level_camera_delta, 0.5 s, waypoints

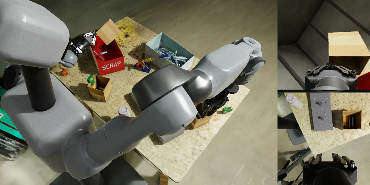R 276 706 430, -12 99 -8, 91 14 40, 35. L -257 786 1121, 54 -16 83, 64 71 -28, 2. Camera 1045, 0 79 61, 100 0 0

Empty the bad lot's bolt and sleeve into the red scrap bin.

R500500500500500501501 L492509496504501492498
